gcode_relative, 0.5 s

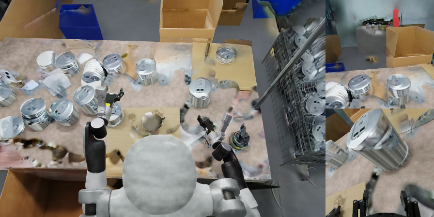R 451 -263 108, 88 14 -45, -14 -83 -54, 62. L 563 223 312, 94 -16 -29, -17 -98 -1, 69. Camera -34 -21 1328, 42 0 -91, -5 -100 -2

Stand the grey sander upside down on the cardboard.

T1 G91 G1 X-70.9 Y-116.4 Z31.6 A-18.8 B9.0 C-5.5 S63.0
